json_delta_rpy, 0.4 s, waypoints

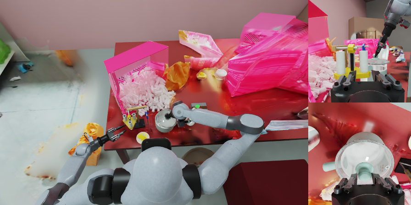R 498 -125 165, 40 16 -90, -35 94 1, 35. L 414 197 166, 49 -87 0, -87 -49 0, 38. Camera -115 19 1256, 56 -4 -83, -6 -100 0

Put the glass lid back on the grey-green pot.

{"right": {"position": {"x": 14.7, "y": 14.4, "z": -10.2}, "rotation": {"roll": -0.7, "pitch": 0.3, "yaw": -0.3}, "grip": 0.00}, "left": {"position": {"x": 0.2, "y": 0.1, "z": 0.3}}}
